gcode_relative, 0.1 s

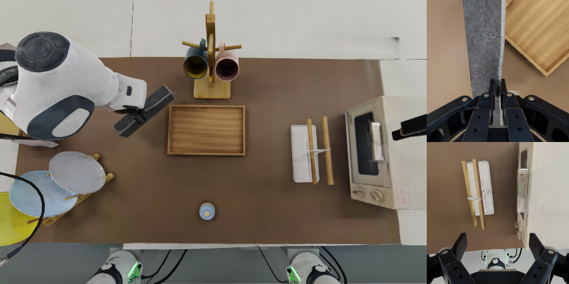R 520 -452 356, -16 -1 -99, -7 -100 3, 87. L 628 248 175, 1 0 -100, -77 -64 0, 9. Camera 467 0 757, 11 1 -99, 0 -100 -1

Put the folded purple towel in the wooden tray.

T1 G91 G1 X0.0 Y0.0 Z0.0 A0.0 B0.0 C0.0 S87.5
T2 G91 G1 X-3.9 Y-18.0 Z-0.6 A0.2 B-0.4 C-7.1 S0.0
